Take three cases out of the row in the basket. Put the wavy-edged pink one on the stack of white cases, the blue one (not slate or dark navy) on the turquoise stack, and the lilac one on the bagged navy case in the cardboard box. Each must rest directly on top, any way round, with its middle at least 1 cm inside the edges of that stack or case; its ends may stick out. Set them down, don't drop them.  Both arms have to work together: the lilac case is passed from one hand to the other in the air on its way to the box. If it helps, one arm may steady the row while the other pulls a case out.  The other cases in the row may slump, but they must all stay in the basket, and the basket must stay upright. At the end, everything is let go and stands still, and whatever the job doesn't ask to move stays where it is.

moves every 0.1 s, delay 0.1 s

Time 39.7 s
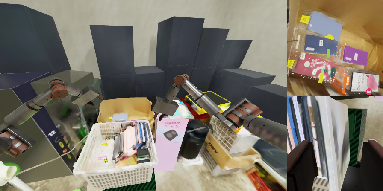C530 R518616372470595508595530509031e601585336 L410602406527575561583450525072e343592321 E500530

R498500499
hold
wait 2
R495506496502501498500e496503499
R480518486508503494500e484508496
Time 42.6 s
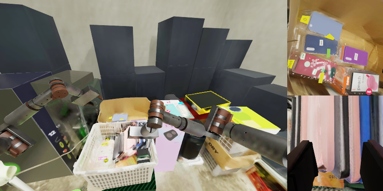C530 R490630350475585547597521515031e580594329 L411602407527575561583450525072e343592321 E500530

R500502500
hold
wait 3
R500506501
R501511501
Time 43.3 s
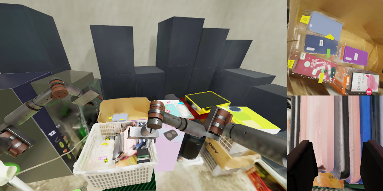C530 R490631350474584547597521515031e580595329 L411602407527575561583450525072e343592321 E500530

R501509500
R500504500
R500503500
R500503500
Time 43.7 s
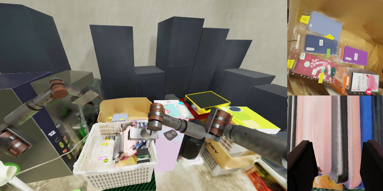C530 R490633350474584547597521515031e581596329 L411602407527575561583450525072e343592321 E500530

R500503497
R500504495
R500504494
R500504494
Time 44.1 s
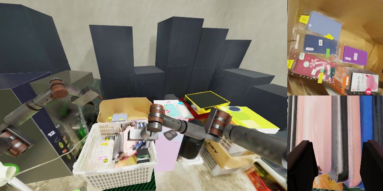C530 R490634349474584548596521516031e581597329 L411602407527575561583450525072e343592321 E500530

R500504494
R500504494
R500503493
R501502492
